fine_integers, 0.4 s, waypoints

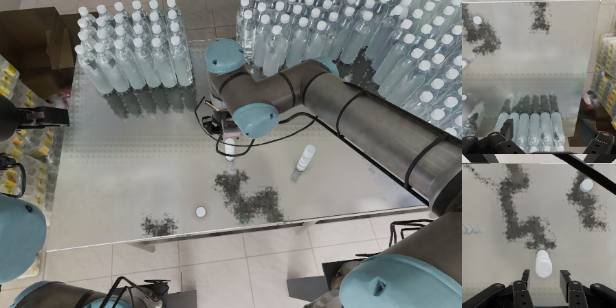R 446 3 156, -1 0 -100, 0 100 0, 43. L 373 363 413, 47 0 -88, 1 100 0, 87. Camera 55 27 866, 42 -3 -91, -11 -99 -2
44577,258,15554,37,-31352,-24,4278,37328,36288,41336,134,26566,-2,8706

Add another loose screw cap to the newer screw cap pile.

35487,7717,8417,36,-31364,-31,4240,37331,36291,41337,133,26566,0,8704
